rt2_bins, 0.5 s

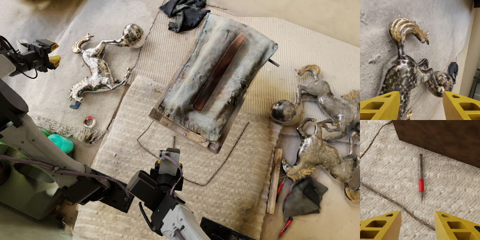R 153 48 108, 57 17 -80, 25 -97 -3, 31. L 384 625 127, 80 -3 -60, 60 -3 80, 40. Camera 144 5 782, 24 10 -97, 37 -93 0

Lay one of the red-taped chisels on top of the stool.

0 138 133 104 127 128 129 175 128 128 128 128 128 128 146
